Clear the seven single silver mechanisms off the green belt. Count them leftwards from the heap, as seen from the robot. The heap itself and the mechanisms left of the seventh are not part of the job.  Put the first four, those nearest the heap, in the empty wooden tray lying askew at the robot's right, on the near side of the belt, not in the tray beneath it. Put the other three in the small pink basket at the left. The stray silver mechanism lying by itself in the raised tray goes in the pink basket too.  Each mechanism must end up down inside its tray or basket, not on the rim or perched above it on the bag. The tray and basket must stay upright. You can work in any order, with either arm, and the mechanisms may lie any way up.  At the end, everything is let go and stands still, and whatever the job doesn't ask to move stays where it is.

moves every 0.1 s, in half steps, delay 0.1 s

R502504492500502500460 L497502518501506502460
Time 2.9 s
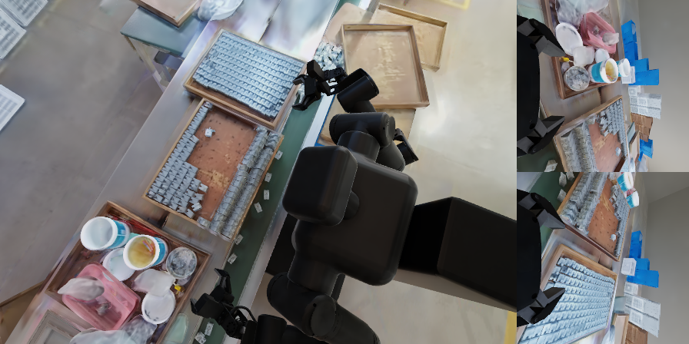C574 R532726394419558504506500600107e619707318 L454727220436558550562501578107e570696177

R504508483499504498460 L495504538502512503460
R508518467500508496464e526474463 L491510576506526506460e454496451
R512524455500512496484e536464447 L489512605507534507477e427504439
R519536435497514495495 L491516627505538504490
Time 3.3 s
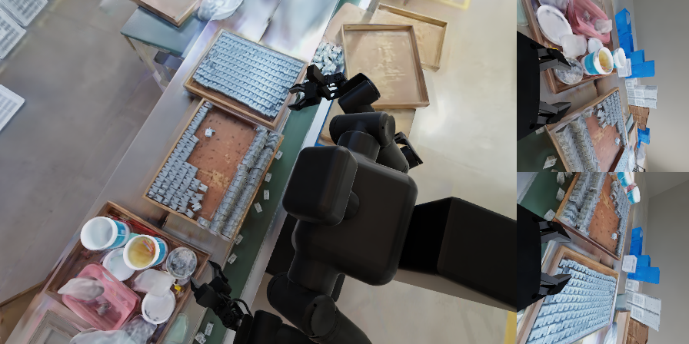C574 R534729389420560510512500599063e623702312 L453728234443554562574501567060e561698172

R519542425498518497500 L491514642505538504500
R521550416498520497500e586372449 L491510649504536502500
R531560408496520493500e577366465 L492508648500532500500
R526564404494520494500 L492502648497530499500
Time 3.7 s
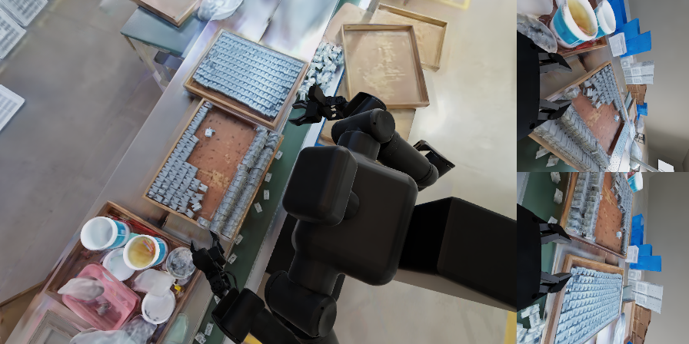C574 R537736377423560522526498596062e633688301 L451731259458553574587500550057e540705169

R518564407492520495500 L493500650496530500500
R507564411492524495500e514452484 L493498650494528501500
R499566414490526492500e506474491 L493498650493526500500
R483564419488524488500 L494496651493524500500
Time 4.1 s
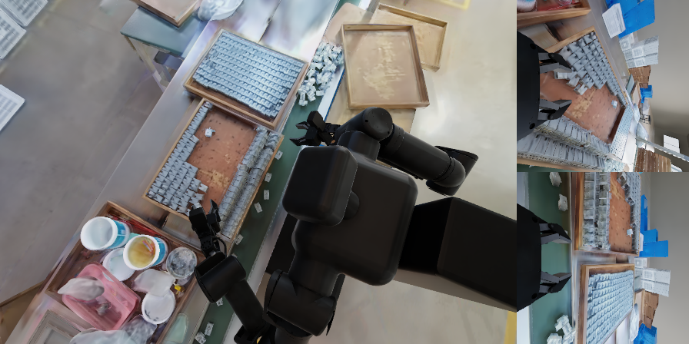C574 R539750359432564536546499589062e638674295 L451733293476558578596500529057e509715185

R472560428488524488500 L494496651493524500500
R463544443489522490500e482546504 L496498650491526501500
R465538454489516490500e481550512 L495500649491526501500
R468524471492510495500 L494502647494526501500
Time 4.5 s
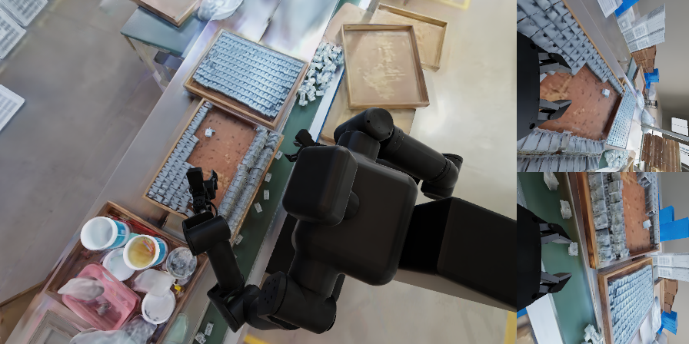C574 R535761347446573541560499580062e635680295 L450734323490563577599501512057e489714210

R477516481495506496500 L493504645494528501500
R489508490e503516531 L494506631494526501500
R493500497e515504547 L492504620495524503500
L492506587495518503500
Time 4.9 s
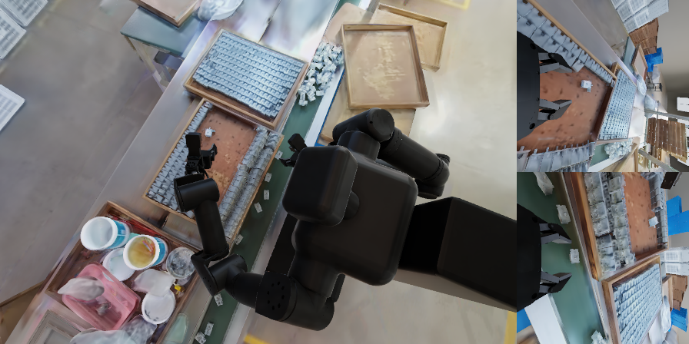C574 R532763345448575541562500578062e633685297 L450735347504565576600501495057e478707230

L493504558497512502500e472454550
Re509498525 L495504526e481472519
Re509498525 L493500507
hold
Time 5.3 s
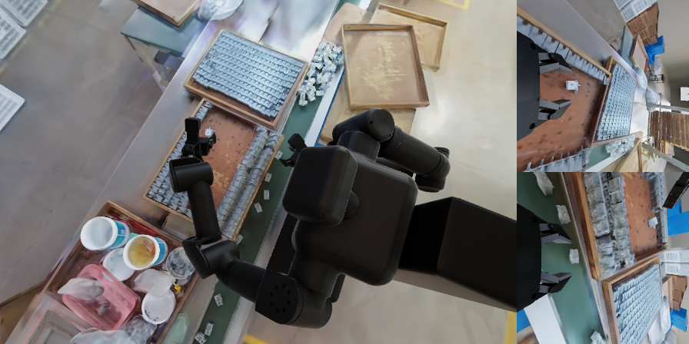C574 R532763345448575541562500579062e635685302 L449736357509566575599501487057e473699240

hold
hold
hold
hold
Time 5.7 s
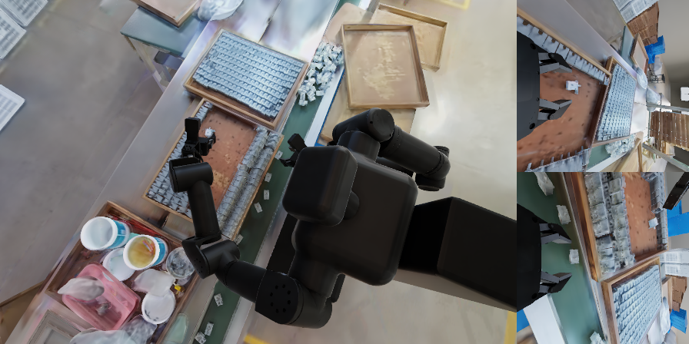C574 R532763345448575541562500579062e635685302 L449736357508566575599501487057e473699240

hold
hold
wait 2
R493512504501498502500 L501512506504500500500
R485522507501496502500 L502522511508498498500
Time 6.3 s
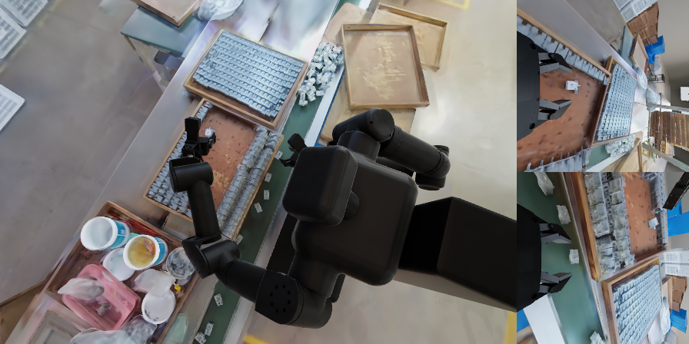C574 R531764345447575541562500579062e635686305 L449736359509565576599502487057e474700240

R477538512502494499500e488536552 L503542517507496496500
R471546518e481546565 L501548528509496495500
R473542517 L502544527505498497500e504496518
R478534514 L501538521e496486517
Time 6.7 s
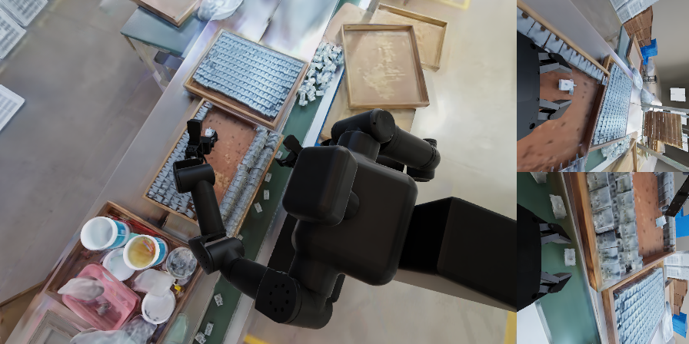C574 R527771347447575540560499580062e632692312 L450743363509560579599500489057e477701242

R485526509e487522536 L498524515
R486520508e491516543 L500518512
R493512504 L501510506
R498502501 L498504501
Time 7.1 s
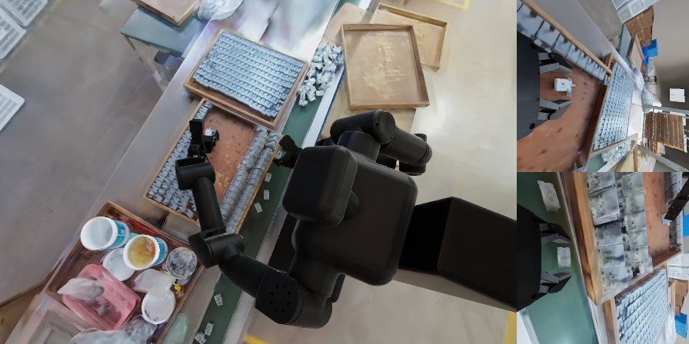C574 R524777349447574540560499580062e630696317 L450748366509560579599500489057e477700245

hold
hold
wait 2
R500500500499498498460 L500500500500500500460
R500500500499498498460 L500500500500500500460
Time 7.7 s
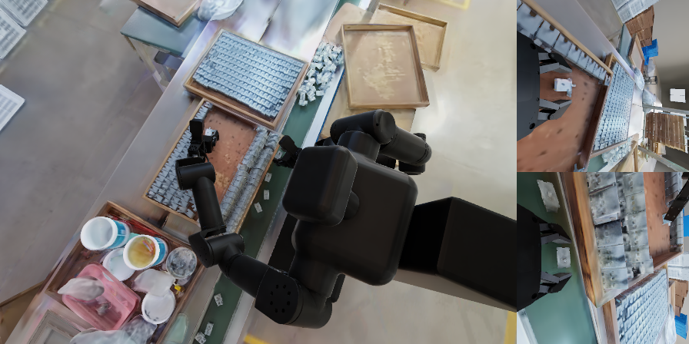C574 R524777349447575539559499581050e630696318 L450748366509560579599500489046e477700246

R499500503500500500460 L500500500500500500460
R498500501500500500460 L500502500500500500473
R498500501500500500460 L500502500500500500474
R500500500500500500460 L499502498500500500474
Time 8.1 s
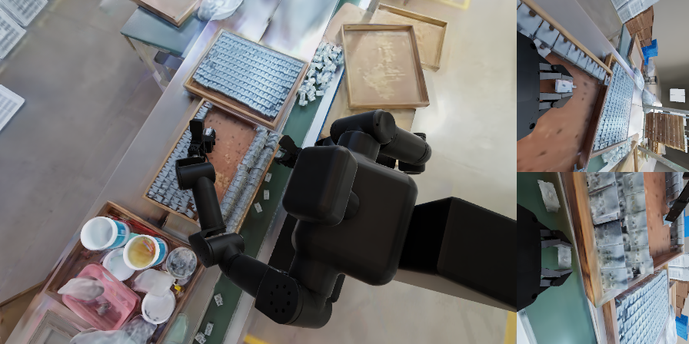C574 R524777349447575540559499581045e630696318 L450748366509560579599500489026e477700245

L501502497500500500474
R505490497 L499488487
R509480492 L497474476
R518466487 L492454460
R525458483e528460515 L492440449500496500490
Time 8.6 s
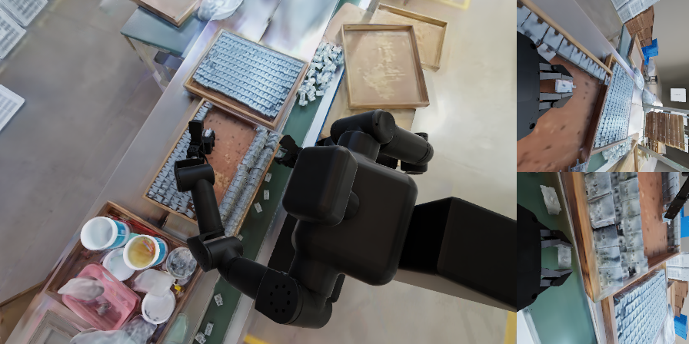C574 R526773348447575540559499581045e632693318 L449743362509561579599500489026e475700239

R528466492499502498490e528460518 L480444421497484499490e475502421
R528478499500504500490 L470450398496478500490e483508407
R544486522500508500490 L458464378494474501490
R560490536499512498490 L457468374496470500490
